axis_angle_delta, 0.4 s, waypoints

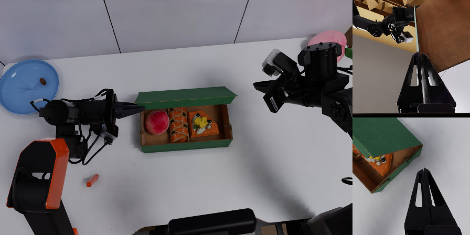R 370 -189 216, 51 49 -71, 69 -72 0, 0. L 352 108 202, -2 -100 3, 93 -3 -36, 3. Camera 74 50 870, 34 -4 -94, -11 -99 0

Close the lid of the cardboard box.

right position: 0.0 0.0 0.0
left position: -1.4 -0.2 -2.7; rotation: 0.09 -0.97 -0.21 3.4; gripper: 0.0
